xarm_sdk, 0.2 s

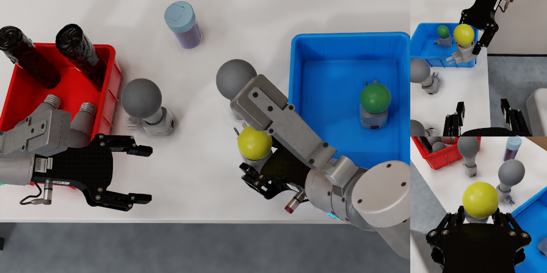R 537 -125 152, 46 58 -67, 78 -63 -1, 42. L 508 26 175, 5 -82 -57, -100 -6 0, 57. Camera 290 -214 870, 35 21 -91, 4 -98 -21
right.set_servo_cartesian([536.9, -124.6, 152.5, -179.2, -47.8, 50.7])
right.set_gripper_position(496)
left.set_servo_cartesian([507.7, 26.5, 174.9, 179.9, -54.9, -86.7])
left.set_gripper_position(669)

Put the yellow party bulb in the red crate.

right.set_servo_cartesian([517.7, -82.5, 149.9, -179.9, -48.0, 67.8])
right.set_gripper_position(0)
left.set_servo_cartesian([507.6, 26.3, 174.7, 179.8, -54.9, -86.5])
left.set_gripper_position(660)
